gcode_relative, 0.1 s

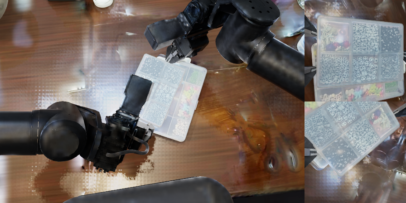R 463 -102 66, -11 36 -93, 94 34 2, 0. L 306 12 64, 32 -20 -93, -53 -85 0, 49. Camera 145 -23 867, 26 -1 -97, -14 -99 -2

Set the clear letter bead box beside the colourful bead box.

T1 G91 G1 X0.0 Y0.0 Z0.0 A0.0 B0.0 C0.0 S0.3
T2 G91 G1 X0.0 Y0.0 Z0.0 A0.0 B0.0 C0.0 S48.4
